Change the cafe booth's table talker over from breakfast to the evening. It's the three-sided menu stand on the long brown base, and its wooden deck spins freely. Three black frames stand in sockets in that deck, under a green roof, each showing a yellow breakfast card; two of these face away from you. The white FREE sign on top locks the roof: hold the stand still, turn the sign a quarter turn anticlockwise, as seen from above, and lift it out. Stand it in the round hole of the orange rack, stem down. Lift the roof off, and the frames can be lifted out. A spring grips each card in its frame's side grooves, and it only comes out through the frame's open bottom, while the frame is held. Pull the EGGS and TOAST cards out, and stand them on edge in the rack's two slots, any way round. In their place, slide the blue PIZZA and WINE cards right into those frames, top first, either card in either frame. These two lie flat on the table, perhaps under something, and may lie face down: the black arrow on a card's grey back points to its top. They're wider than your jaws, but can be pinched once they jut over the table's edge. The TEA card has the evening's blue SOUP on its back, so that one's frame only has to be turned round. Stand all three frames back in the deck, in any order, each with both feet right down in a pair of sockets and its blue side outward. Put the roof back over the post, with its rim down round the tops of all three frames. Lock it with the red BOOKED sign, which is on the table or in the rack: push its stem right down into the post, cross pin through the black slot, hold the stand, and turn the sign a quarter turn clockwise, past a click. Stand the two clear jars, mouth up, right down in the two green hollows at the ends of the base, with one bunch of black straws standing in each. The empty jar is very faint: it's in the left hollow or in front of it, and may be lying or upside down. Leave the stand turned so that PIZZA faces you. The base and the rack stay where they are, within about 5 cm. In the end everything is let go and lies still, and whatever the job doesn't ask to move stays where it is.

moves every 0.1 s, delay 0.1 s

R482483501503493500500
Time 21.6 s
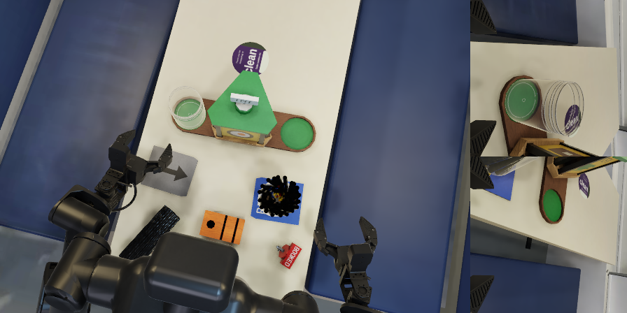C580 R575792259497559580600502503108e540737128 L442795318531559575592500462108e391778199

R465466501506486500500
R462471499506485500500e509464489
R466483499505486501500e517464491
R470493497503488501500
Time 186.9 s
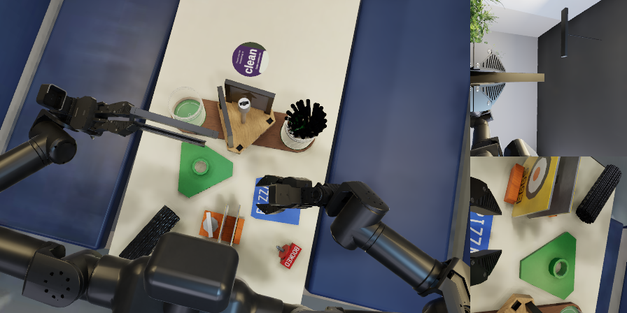C580 R518791271442581504504497600049e609714203 L451707305584450480477500403014e352720257

R503513503498506500500
R502510502498505500500
R502508502499504500500
R501507502
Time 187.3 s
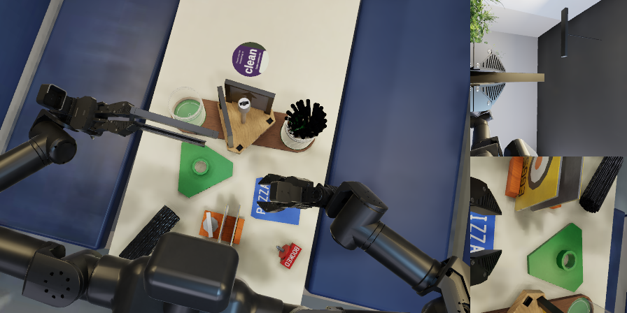C580 R520795273443582507511499599049e609715203 L451707305584450480477500403014e352720257

R501507501499502500500
R501506502499503500500
R501506501499503500500
R501505501
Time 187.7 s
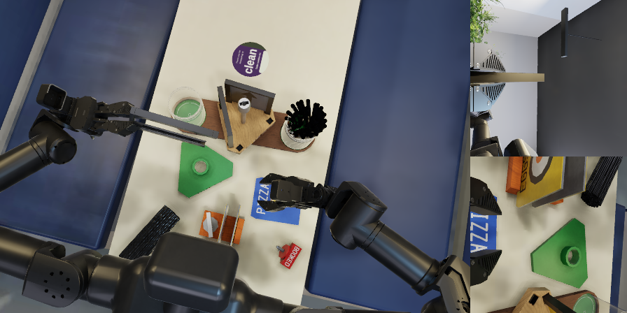C580 R520797273443581509515500599049e609715204 L451707305584450480477500403014e352720257

R500503500
hold
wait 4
R491512502500501499500
R482524504
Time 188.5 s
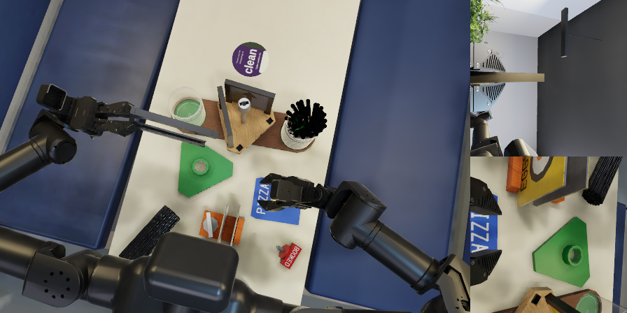C580 R520799274443582510516500599049e609716205 L451707305584450480477500403014e352720257

R484518499
R485519500
R482524504
R485519500
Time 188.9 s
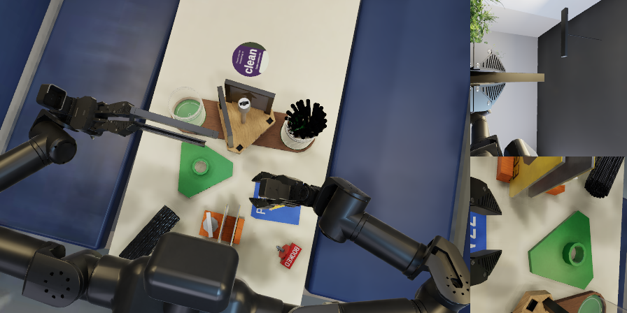C580 R512809276444582510517499599049e607719214 L451707305584450480477500403014e352720257

R494510498
R499507500
R499508500
R499508500
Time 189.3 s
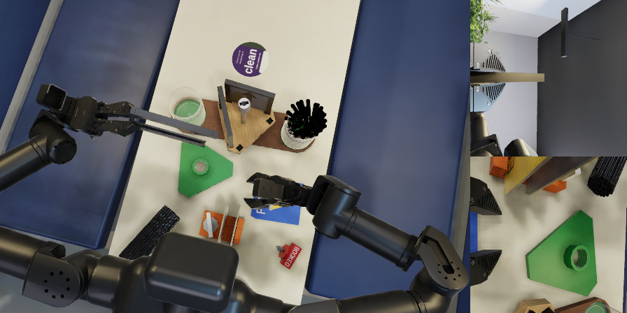C580 R511812276444582509516500599049e606721217 L451707305584450480477500403014e352720257

R511504498
R522501496
R530501496
R531501497e506498471
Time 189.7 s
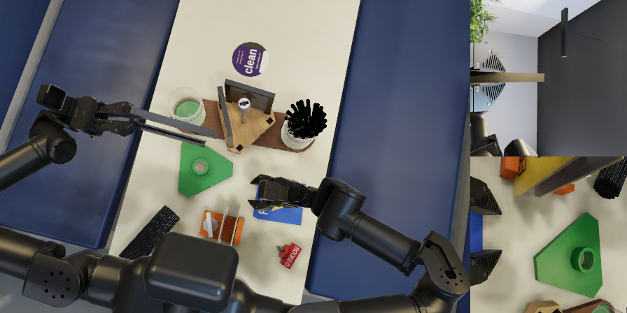C580 R515813274443582509515500599049e607721213 L451707305584450480477500403014e352720257

R531500498
R530501497
R530501497
R530500496
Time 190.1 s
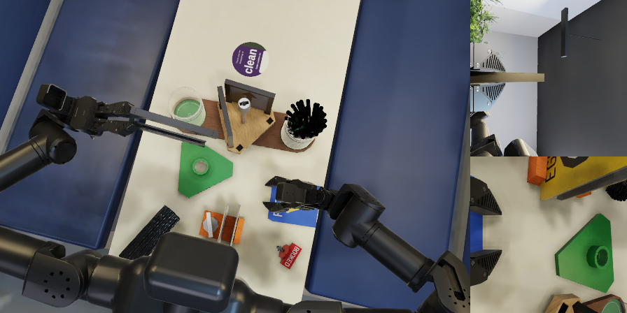C580 R528813273443582509515500599049e609719203 L451707305584450480477500403014e352720257

R530501495
R530501496
R518495498
R505489499
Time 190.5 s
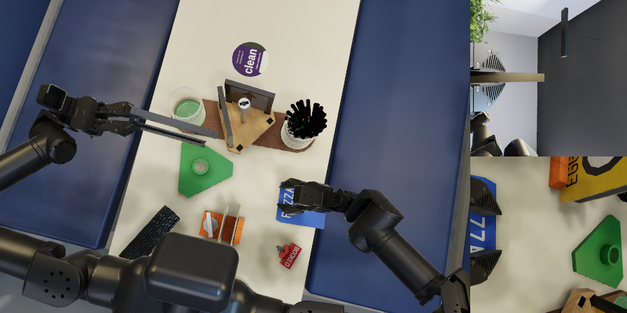C580 R538813271443582509516501599050e609717196 L451707305584450480477500403014e352720257

R497484501
R496482502
R506477501
R515471500
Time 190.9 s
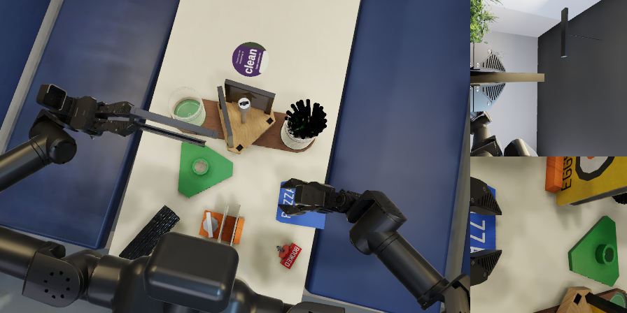C580 R537807270443582508516501599050e609715193 L451707305584450480477500403014e352720257

R521469501
R520469501
R512481502
R504492503
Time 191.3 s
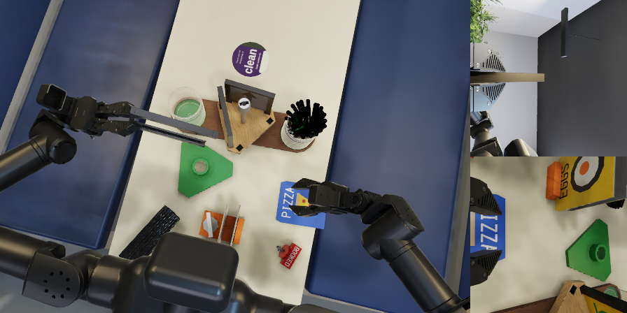C580 R545797270444582509516501599050e609712186 L451707305584450480477500403014e352720257

R500498500
R500498500
R500498500
R500498500
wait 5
R488509501
R477519501501500500500
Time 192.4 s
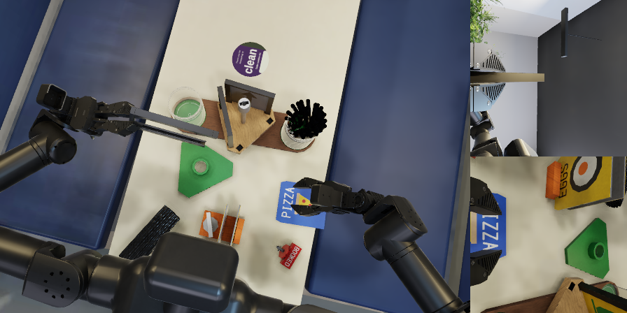C580 R544797271444582511517499599050e609713187 L451707305584450480477500403014e352720257

R478518497
R479519495
R475523498
R478518496
